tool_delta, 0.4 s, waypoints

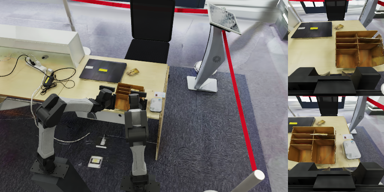R -30 1008 768, 19 59 78, 98 -1 -22, 46. L -224 1007 813, 17 59 79, 97 1 -23, 42. Camera 1087, 0 75 66, 100 0 0

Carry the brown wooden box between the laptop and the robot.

R499499508500500500499 L500501507500501500501
